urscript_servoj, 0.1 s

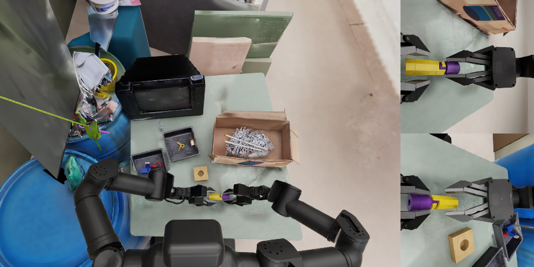R joints -39 -77 78 -122 -31 10 33, 271 -153 72, 0 72 -70, 100 -2 -3, 26. L joints 101 147 53 -112 57 0 4, 270 -87 63, 2 -82 -57, -100 -1 -2, 41. Camera 76 -7 1314, 38 -1 -92, 2 -100 2
servoj([-0.6831, -1.3366, 1.3591, -2.1234, -0.5496, 0.1662, 0.5761]) # right
rq_move(193) # right
servoj([1.7651, 2.5591, 0.9168, -1.9492, 0.9923, 0.0086, 0.0784]) # left
rq_move(158) # left

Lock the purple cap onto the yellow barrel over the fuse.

servoj([-0.6838, -1.3325, 1.3585, -2.1231, -0.5500, 0.1645, 0.5773]) # right
rq_move(255) # right
rq_move(154) # left
